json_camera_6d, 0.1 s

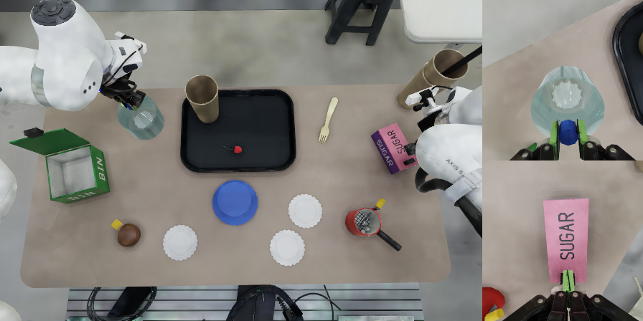R 463 -26 803, 1 25 97, 93 -36 8, 0. L -300 -152 807, 0 25 97, 94 34 -9, 25. Camera 875, -1 -25 -97
{"right": {"position": [0.463, -0.026, 0.803], "rotation": [-0.371, -0.898, 0.238, 0.929, -0.362, 0.080], "gripper": 0.000}, "left": {"position": [-0.300, -0.152, 0.807], "rotation": [0.348, -0.908, 0.233, 0.937, 0.336, -0.091], "gripper": 0.025}}

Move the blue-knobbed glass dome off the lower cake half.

{"right": {"position": [0.463, -0.026, 0.803], "rotation": [-0.371, -0.898, 0.238, 0.929, -0.362, 0.080], "gripper": 0.000}, "left": {"position": [-0.301, -0.161, 0.775], "rotation": [0.356, -0.905, 0.233, 0.934, 0.344, -0.093], "gripper": 0.001}}
